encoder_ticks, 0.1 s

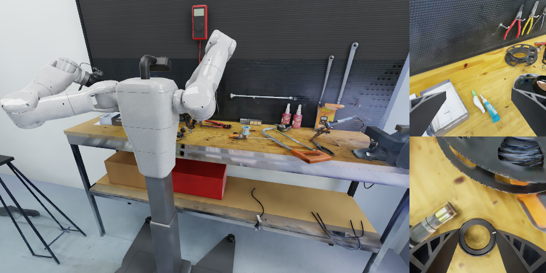R joints -131 79 120 -108 120 33 15, 378 -47 20, 7 16 -98, 90 -43 0, 42. L joints -8 49 -19 -125 -69 48 -58, 260 394 230, 74 -36 -57, -43 -90 1, 90. Camera -686 -395 443, 89 22 -41, 24 -97 0
554,2951,3409,820,3413,2428,2220,42,1955,2609,1828,621,1265,2589,1394,90

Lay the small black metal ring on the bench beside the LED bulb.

545,2952,3406,820,3414,2422,2212,30,1955,2609,1828,621,1265,2589,1394,90
